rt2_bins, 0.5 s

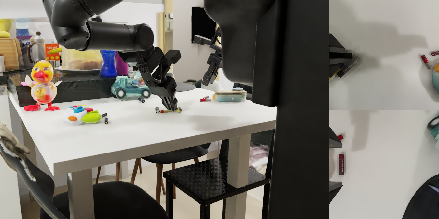R 456 -231 76, 32 20 -93, 53 -85 0, 53. L 352 15 19, 22 -52 -83, -92 -38 0, 9. Camera -587 600 272, 84 -50 -23, -51 -86 0

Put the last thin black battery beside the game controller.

0 128 128 128 128 128 128 128 122 141 156 128 128 127 255
